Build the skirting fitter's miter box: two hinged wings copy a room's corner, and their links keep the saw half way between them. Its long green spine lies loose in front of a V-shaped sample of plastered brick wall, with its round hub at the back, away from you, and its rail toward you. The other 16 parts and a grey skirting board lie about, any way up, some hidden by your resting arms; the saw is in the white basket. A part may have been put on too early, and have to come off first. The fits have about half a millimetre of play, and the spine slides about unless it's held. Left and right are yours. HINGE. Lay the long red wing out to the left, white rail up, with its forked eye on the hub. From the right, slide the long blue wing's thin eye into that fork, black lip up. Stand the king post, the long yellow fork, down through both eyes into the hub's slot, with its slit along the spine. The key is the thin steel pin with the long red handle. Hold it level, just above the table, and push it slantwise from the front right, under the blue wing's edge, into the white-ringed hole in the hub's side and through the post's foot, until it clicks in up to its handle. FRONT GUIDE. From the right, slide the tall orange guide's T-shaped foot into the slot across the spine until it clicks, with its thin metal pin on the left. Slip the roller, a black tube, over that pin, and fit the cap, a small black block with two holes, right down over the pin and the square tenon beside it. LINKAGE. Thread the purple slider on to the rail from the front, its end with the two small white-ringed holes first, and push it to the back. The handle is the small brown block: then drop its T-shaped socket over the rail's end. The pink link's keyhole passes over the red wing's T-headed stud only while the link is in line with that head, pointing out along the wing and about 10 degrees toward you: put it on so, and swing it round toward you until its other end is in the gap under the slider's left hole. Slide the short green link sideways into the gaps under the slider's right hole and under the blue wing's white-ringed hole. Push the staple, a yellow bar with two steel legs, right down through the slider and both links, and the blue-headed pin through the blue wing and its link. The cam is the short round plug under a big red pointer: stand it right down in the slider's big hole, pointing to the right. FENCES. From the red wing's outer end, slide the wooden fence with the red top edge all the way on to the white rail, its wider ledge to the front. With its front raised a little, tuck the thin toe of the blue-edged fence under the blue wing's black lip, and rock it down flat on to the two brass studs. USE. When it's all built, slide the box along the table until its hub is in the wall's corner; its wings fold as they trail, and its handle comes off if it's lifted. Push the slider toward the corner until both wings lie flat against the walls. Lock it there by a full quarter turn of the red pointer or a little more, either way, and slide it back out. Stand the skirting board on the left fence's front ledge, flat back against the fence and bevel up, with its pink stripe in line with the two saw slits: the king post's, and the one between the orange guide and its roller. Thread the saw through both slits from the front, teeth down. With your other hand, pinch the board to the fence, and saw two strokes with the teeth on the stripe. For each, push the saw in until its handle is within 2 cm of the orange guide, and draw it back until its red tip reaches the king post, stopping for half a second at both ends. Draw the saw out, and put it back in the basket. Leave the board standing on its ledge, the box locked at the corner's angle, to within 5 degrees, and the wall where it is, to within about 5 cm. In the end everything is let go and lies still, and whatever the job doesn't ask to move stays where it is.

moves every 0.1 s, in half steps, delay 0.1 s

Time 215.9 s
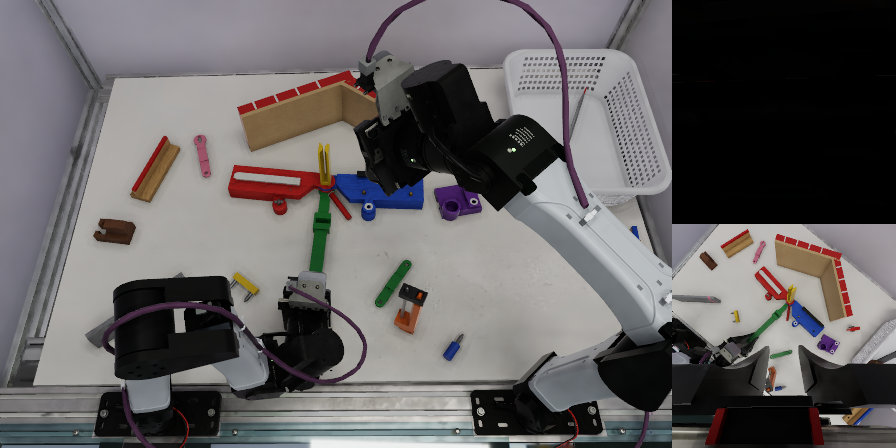C560 R511656368448562558574499567046 L483726352509518598400498509024

R548530388492466491500
R544538390492464491500
R542546393492464494500
R540552397494466495500
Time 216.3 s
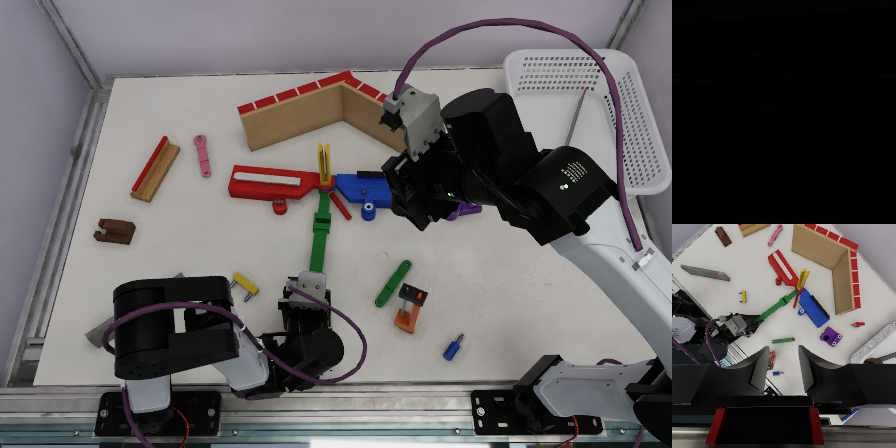C560 R517657355442563552565498576046 L483726352509518598400498509024

R534568407494468495500
R528578418495470496500
R522586426495470496500
R510592445497474498500
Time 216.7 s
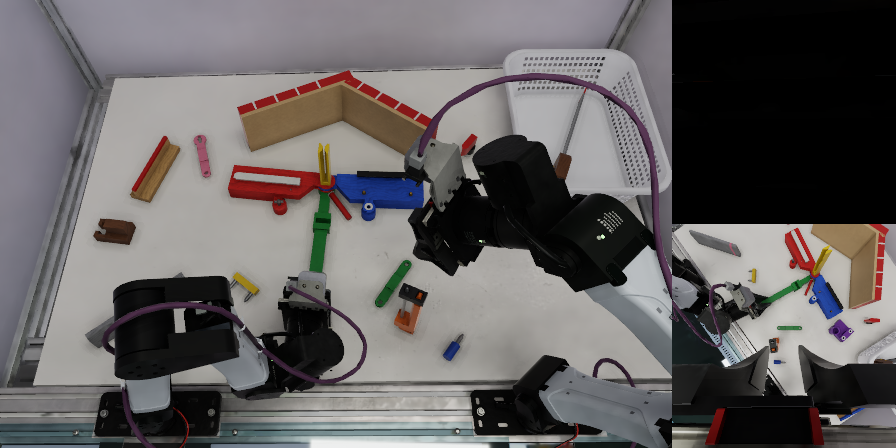C560 R524666341436565542554499584046 L483726352509518598400498509024

R499592462499480502500
R494594475502482504500
R489594484502486504500
R487590490504488505500
